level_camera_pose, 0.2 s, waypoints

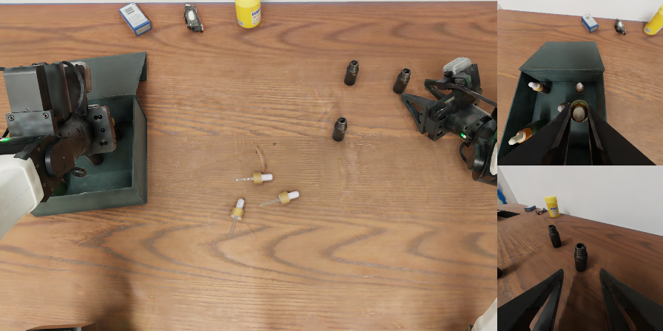R 283 672 473, -51 29 81, 85 1 53, 52. L -280 577 365, -10 74 67, 99 2 12, 22. Camera 711, -5 90 44, 100 5 0
R571668368449529581585501553052 L430644341490574567599502512022

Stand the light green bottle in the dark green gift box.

L431653341493575565599501511009
